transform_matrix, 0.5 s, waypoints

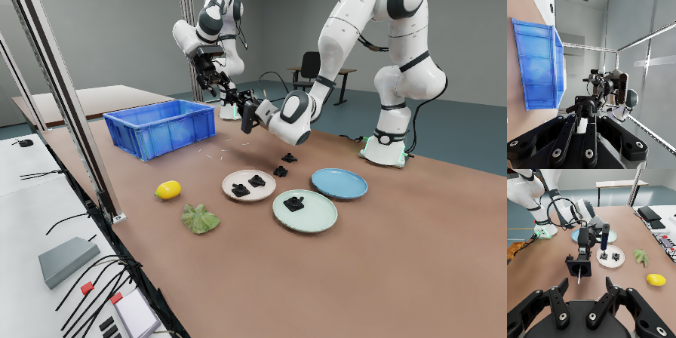R 450 -52 298, -3 70 -72, 100 4 -1, 83. L 431 4 288, -2 -97 26, 3 26 96, 18. Camera 1082 696 479, -64 -59 -49, -67 74 0
right matrix: -0.020 0.999 -0.035 0.450 0.716 0.039 0.697 -0.052 0.698 -0.011 -0.716 0.298; gripper: 0.083
left matrix: 1.000 0.026 -0.015 0.431 -0.021 0.261 -0.965 0.004 -0.021 0.965 0.262 0.288; gripper: 0.018

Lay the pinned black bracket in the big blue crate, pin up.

right matrix: -0.033 0.999 -0.043 0.454 0.444 0.053 0.895 -0.039 0.896 0.010 -0.445 0.321; gripper: 0.082
left matrix: 1.000 -0.004 0.010 0.450 0.011 0.416 -0.910 0.002 0.000 0.910 0.416 0.300; gripper: 0.000
